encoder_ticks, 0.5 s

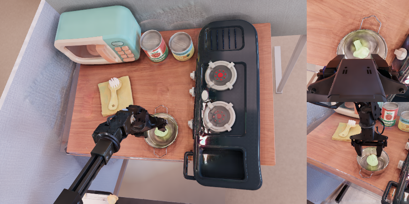R joints -8 2 34 -5 49 -24, 263 -48 60, 3 -8 -100, 31 -95 8, 43. Camera 148 -258 741, 26 29 -92, 8 -96 -28
1955,2076,2434,1990,2605,1775,43

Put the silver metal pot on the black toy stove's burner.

2066,2026,2494,1899,2581,1911,42
